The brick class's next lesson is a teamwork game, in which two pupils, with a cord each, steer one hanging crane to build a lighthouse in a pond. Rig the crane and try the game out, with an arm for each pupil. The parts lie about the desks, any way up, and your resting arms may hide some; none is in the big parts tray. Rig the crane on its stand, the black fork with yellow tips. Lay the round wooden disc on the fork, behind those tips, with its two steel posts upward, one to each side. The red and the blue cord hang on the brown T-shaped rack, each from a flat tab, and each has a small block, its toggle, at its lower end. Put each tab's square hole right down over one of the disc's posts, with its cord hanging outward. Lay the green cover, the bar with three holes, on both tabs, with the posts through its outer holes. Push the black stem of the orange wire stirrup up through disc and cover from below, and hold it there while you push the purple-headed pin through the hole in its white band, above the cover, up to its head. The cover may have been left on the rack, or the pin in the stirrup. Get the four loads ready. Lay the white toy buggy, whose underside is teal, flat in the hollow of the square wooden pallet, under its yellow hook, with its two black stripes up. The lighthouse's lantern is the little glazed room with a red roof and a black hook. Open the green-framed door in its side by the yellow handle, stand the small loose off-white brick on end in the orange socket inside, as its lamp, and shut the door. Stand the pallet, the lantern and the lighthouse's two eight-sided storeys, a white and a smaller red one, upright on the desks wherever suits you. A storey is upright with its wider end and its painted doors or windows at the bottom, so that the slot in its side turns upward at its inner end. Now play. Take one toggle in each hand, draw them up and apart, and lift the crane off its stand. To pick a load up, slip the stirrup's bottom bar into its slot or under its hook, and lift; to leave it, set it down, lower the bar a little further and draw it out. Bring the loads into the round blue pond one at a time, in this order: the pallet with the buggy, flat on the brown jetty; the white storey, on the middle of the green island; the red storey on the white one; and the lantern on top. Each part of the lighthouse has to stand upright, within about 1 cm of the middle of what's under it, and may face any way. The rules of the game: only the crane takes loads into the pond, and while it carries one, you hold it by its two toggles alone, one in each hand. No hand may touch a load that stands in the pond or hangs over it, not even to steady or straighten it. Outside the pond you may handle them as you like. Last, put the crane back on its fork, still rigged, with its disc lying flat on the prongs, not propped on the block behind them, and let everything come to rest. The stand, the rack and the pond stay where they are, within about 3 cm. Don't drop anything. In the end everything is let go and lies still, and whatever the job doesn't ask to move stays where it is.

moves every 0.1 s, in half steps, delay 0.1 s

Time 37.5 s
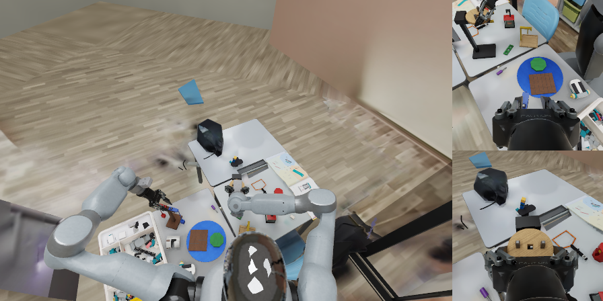C550 R521773408506571570600500492097e603696341 L431758364553584491488496401039e390656290

hold
hold
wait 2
R499486483 L498502504503506503500
R497472471 L496502508503510507500
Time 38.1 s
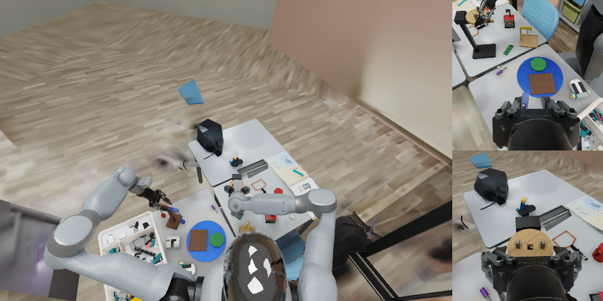C550 R521773406506571570600499492099e603695341 L430758365552585490487497401039e391655291

R494470474 L498502510502508506500
R496476480e498458501 L498502510504508505500
R498482481e494450502 L493504508503510507500e519480520
R497480487 L496502508502508506500e520476522
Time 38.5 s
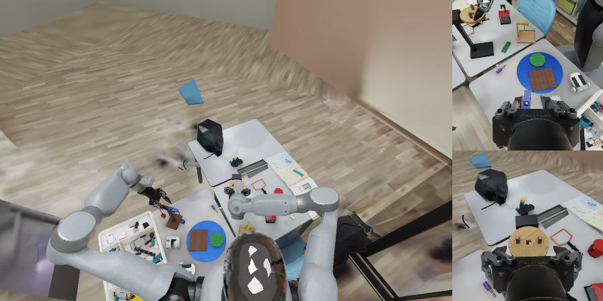C550 R521767402506571570600500491099e603691341 L430758367548587489480499402039e393653294

R497486487 L495504507501506504500
R500490487 L495506504501504504500
R500490490e490456500 L498504504501504504500
R499492493e487448500 L500502503
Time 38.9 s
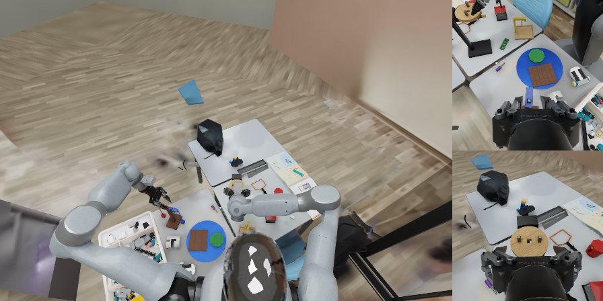C550 R520766399506572569600500491099e603686341 L429759368544589489477499403039e396650297

R500490500 L497504505503508503500
L495504509502510506500e519484520
Re490472500 L499502511502508506500e521482519
Re490474500 L498502504
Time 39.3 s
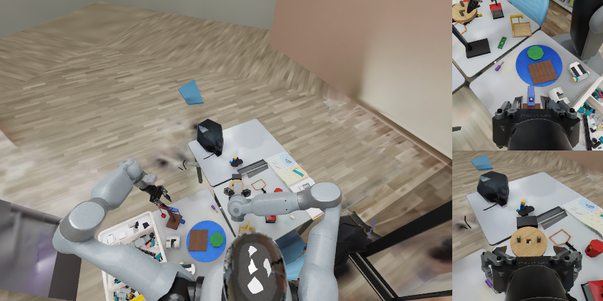C550 R520765399506571570600500492099e601680341 L429759370541590488471500404039e398649299

R498496501 L497504497
L499504498
hold
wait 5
L509520495
